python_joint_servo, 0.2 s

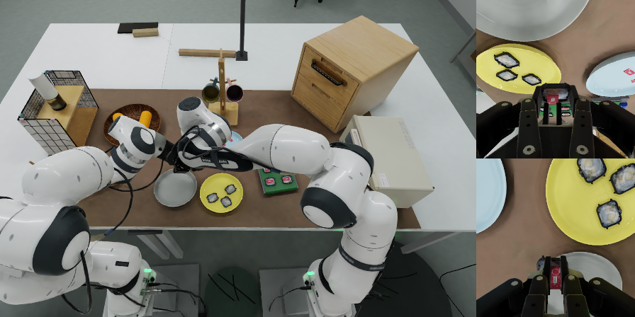R joints 48 19 2 -99 0 117 142, 391 119 126, 0 0 -100, -100 -3 0, 13. L joints -7 -16 -12 -150 -60 129 -66, 393 151 118, 1 -65 -76, 100 3 -1, 37. Camera -156 -12 1037, 53 -2 -85, -1 -100 2
right.servo_j([0.840, 0.327, 0.041, -1.730, 0.005, 2.040, 2.475])
right.gripper.move(0.013)
left.servo_j([-0.118, -0.284, -0.208, -2.623, -1.040, 2.253, -1.156])
left.gripper.move(0.037)

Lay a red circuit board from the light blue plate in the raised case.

right.gripper.move(0.052)
left.gripper.move(0.000)
